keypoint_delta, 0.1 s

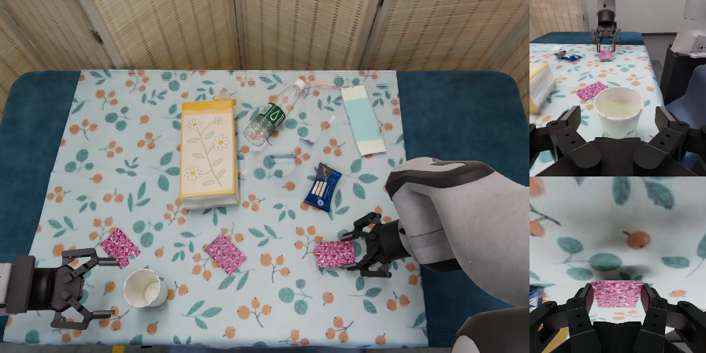R 178 837 182, -62 79 -3, 4 0 -100, 53. L -303 751 95, 93 36 6, 6 2 -100, 85. Camera 870, -1 92 40, 100 1 0

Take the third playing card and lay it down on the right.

R504513508498499481497499516 L501499501501494492503498501
